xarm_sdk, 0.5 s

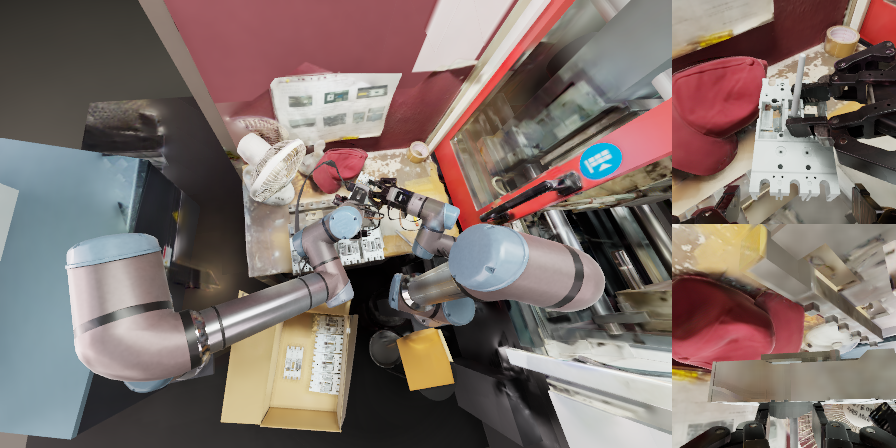R 460 -256 195, 64 68 -34, -73 69 0, 37. L 400 -204 185, 48 -33 -81, -57 -82 0, 88. Camera 76 -3 974, 31 -14 -94, -17 -98 8
right.set_servo_cartesian([460.4, -256.1, 195.0, 179.2, 70.0, -134.1])
right.set_gripper_position(354)
left.set_servo_cartesian([399.5, -204.4, 184.8, -179.8, -35.8, -34.6])
left.set_gripper_position(850)

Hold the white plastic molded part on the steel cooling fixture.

right.set_gripper_position(0)
left.set_servo_cartesian([406.6, -208.6, 173.4, -179.8, -35.8, -34.6])
